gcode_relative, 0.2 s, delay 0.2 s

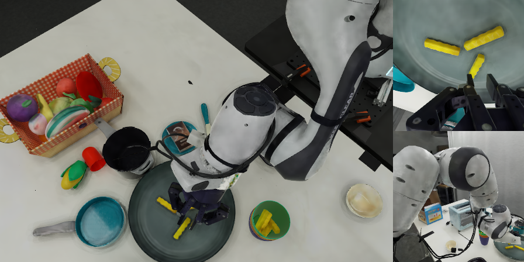R 692 14 52, 49 7 -87, -44 88 -18, 25. Camera 764 124 756, -30 -34 -89, -76 65 1

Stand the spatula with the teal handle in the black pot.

G91 G1 X-0.4 Y-0.1 Z1.4 A0.0 B0.0 C0.0 S25.8
